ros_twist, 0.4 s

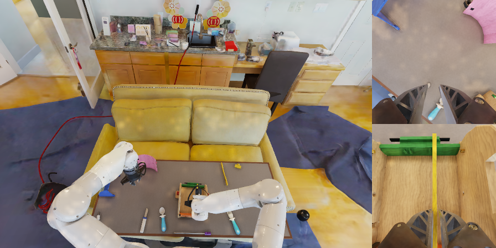R 366 -27 271, 38 -1 -92, -2 -100 1, 6. L 417 325 409, -1 0 -100, 73 -68 -1, 17. Camera -59 54 1451, 67 1 -74, 5 -100 3

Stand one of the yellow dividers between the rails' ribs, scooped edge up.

right_twist: {linear: {x: -0.002, y: 0.001, z: -0.010}, angular: {x: 0.01, y: 0.08, z: 0.01}}
right_gripper: {position: 0.000}
left_twist: {linear: {x: 0.000, y: 0.000, z: 0.000}, angular: {x: 0.00, y: 0.00, z: 0.00}}
left_gripper: {position: 0.016}
